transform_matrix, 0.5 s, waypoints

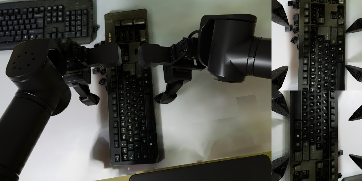R 429 141 6, 3 45 -89, 100 -9 -1, 92. L 448 299 34, -1 -21 -98, -100 8 -1, 92. Camera 180 175 865, 26 2 -96, -15 -99 -7
right matrix: 0.080 0.996 0.034 0.429 0.890 -0.086 0.447 0.141 0.449 -0.006 -0.894 0.006; gripper: 0.092
left matrix: -0.077 -0.997 -0.010 0.448 -0.975 0.078 -0.207 0.299 0.207 -0.006 -0.978 0.034; gripper: 0.092

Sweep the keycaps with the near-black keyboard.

right matrix: 0.073 0.997 0.035 0.431 0.891 -0.080 0.446 0.142 0.447 -0.002 -0.894 0.007
left matrix: -0.077 -0.997 -0.010 0.448 -0.975 0.077 -0.206 0.299 0.206 -0.006 -0.978 0.034
